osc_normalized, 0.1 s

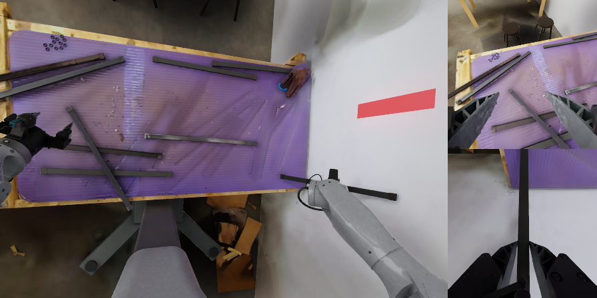R 172 -643 282, -2 -74 -67, 100 -3 1, 20. L 367 292 236, 56 -16 -81, -27 -96 1, 83. Camera 308 4 967, -1 -28 -96, 3 -96 28

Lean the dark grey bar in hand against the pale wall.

[0.000, -0.014, -0.009, 0.000, 0.000, 0.000, 0.62, 0.000, 0.000, 0.000, 0.000, 0.000, 0.000, -1.00]
